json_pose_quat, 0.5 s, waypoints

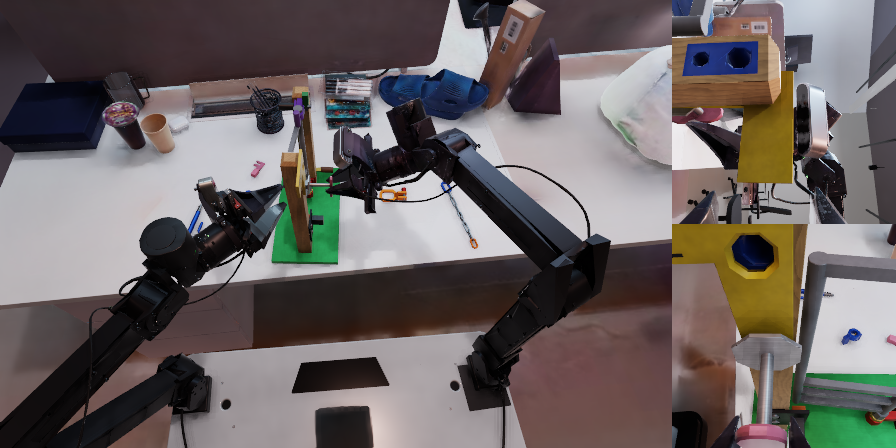R 308 -11 264, 9 87 -49, 100 -10 1, 21. L 234 85 335, 64 -77 -1, 2 1 100, 44. Camera -145 8 863, 52 -3 -85, -8 -100 -2
{"right": {"position": [0.308, -0.011, 0.264], "rotation": [0.338, -0.637, -0.581, -0.378], "gripper": 0.021}, "left": {"position": [0.234, 0.085, 0.335], "rotation": [0.666, 0.665, 0.247, 0.232], "gripper": 0.044}}

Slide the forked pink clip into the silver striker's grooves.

{"right": {"position": [0.309, -0.005, 0.264], "rotation": [0.337, -0.640, -0.579, -0.376], "gripper": 0.000}, "left": {"position": [0.236, 0.092, 0.334], "rotation": [0.658, 0.671, 0.244, 0.240]}}
